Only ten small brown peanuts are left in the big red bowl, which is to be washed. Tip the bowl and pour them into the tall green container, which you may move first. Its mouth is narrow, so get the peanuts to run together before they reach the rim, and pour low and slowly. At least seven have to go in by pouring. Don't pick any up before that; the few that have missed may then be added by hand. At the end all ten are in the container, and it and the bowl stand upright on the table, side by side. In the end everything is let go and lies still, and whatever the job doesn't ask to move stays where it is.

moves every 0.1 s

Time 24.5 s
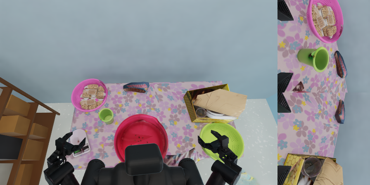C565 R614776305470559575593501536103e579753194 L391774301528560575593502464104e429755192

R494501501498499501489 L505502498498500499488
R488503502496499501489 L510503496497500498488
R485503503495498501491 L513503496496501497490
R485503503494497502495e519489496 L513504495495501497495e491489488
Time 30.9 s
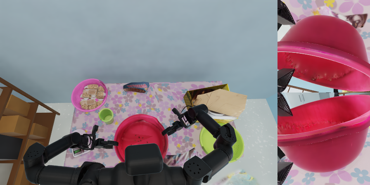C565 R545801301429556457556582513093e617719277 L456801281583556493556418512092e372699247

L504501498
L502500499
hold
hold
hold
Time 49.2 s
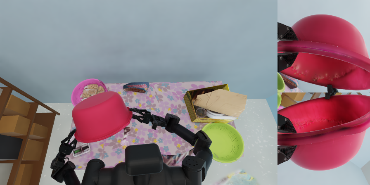C565 R478756337406477525533442574026e597748274 L392757304552478582574559468024e417758205

R501509496 L503506498502500500490
R501509496502500499490 L503506498502501500490
R501508496502500499490 L502505498
R501509497502500500490 L502506499501500501490
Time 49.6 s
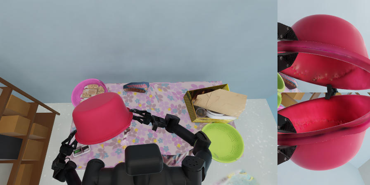C565 R478757336406476524534440572026e596748274 L393758302553476581574560470024e417759207

R501509497 L503506499501500501490
R501508497502500499490 L503506499501500500490e494498501
R501507497 L503505499502500500490e493497500
R500508497501500499490 L502506499
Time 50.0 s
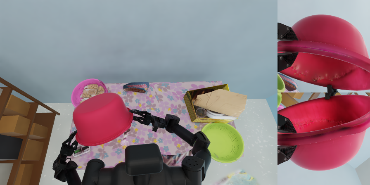C565 R479758335406474523534438571026e595749273 L393759302553474581573562472024e416759207

R500510497501501499490 L502506499501501501490
R501509497502501500490 L503506499
R501509498 L503506499501501501490
R501509498501500499490 L503506498
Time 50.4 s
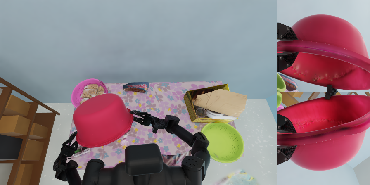C565 R479760334407472523535437569026e594750273 L393761300553473580573563473024e415759209

R501508498502500499490 L503506499501500500490
R501507499 L503505500
R500506500 L502504501e496498500
R499506500 L502503501e495497499
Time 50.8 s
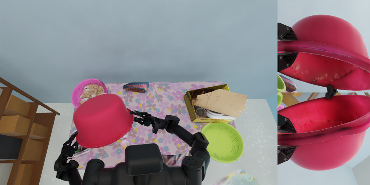C565 R480760333407472522536436568026e593750273 L394761300553471580573564475024e415759209

R499506499 L502504501
R499506499 L502504501
R500505499 L502503501
R500503499 L501502500
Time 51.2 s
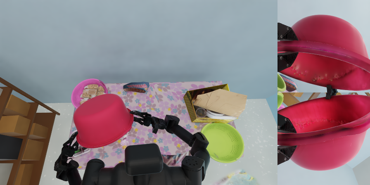C565 R479761334407472523536436568026e593750273 L394762300553472580573564474024e415759209

R500503498
R500503498
R500502499
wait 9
R504498498499500500490 L506496500
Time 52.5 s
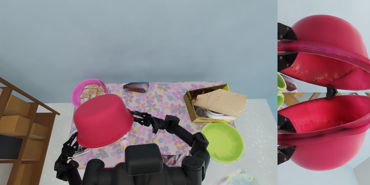C565 R480761334407473523536436568026e594750273 L394762300553472580573563474024e415759208

R509494498498500499490 L510492499498500500490
R510492497497499499490 L512491498497500499490
R510492495497499499490 L512492496
R510492495 L512492497498501499490
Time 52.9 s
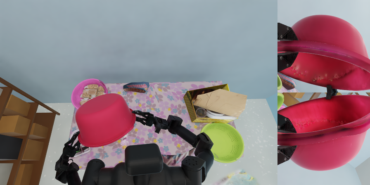C565 R484758333406474524535438570026e599747271 L398758300553474581573562472024e417757202

R510491496498499499490 L511491497497501499490
R510491496497499498490 L512491497497500499490
R511491496497499498490 L513492497497500499490
R511492496497500498490 L512492497497500499490e500487480
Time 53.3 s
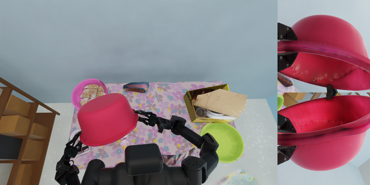C565 R489754333406477525534440573026e605744269 L403755300553477582574559469024e420754196

R511492496497500498490 L512492497496500499490e498485480
R511492496496499498490 L514492497496501499490
R511493497496499499490 L513492498496501499490
R512493497496500499490e513492491 L513492498496501499490
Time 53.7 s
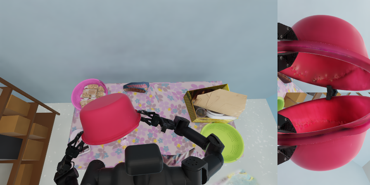C565 R493752332406480527533443576026e610740267 L407753299552480583575556466024e420750190

R512493497495500498490 L514492498495501498490
R512493497495500498490 L514493498495501498490e495480481
R513493497495500498490 L514493498495501498490e493477480
R514494497494500497490 L516495498493501498490
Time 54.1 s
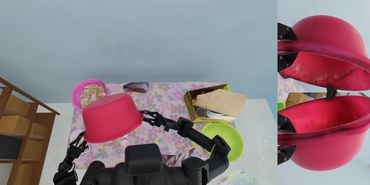C565 R498750331405486529532449580026e617734263 L412750299552486584577551461023e419743182

R513495497494500497490 L515496498493501498490
R513495497493500497490 L514496498493501497490
R513495497492500497490 L515496499492501497490e493474484
R513495497492500497490 L515495499492501497490e490472485
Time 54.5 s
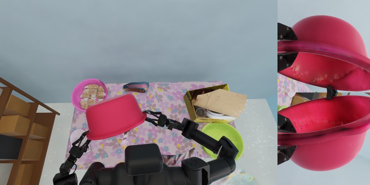C565 R504749331405493531531458585026e622727260 L418749299552493585579543455023e419735176

R513498498491500497490 L515498499491502497490
R514499498490500497490 L515500500490502496490
R513498498491500497490 L515499501490502496490
R513498498490500496490 L514500501489501496490
